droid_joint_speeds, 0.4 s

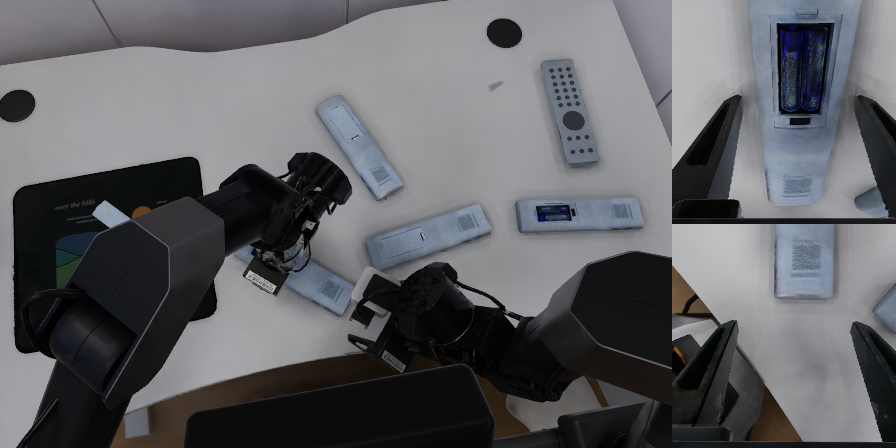R joints 51 110 -20 -44 -4 -3, 216 -63 60, 39 51 -76, 78 -63 -1, 69. L joints -45 140 -101 46 9 -96, 312 41 17, 6 4 -100, 78 -63 2, 68. Camera 102 -1 778, 32 -5 -95, -15 -99 0

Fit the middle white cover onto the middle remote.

[0.00, 0.00, 0.00, 0.00, 0.00, 0.00, 0.24, -0.01, -0.04, -0.15, 0.20, 0.00, -0.01, 0.29]
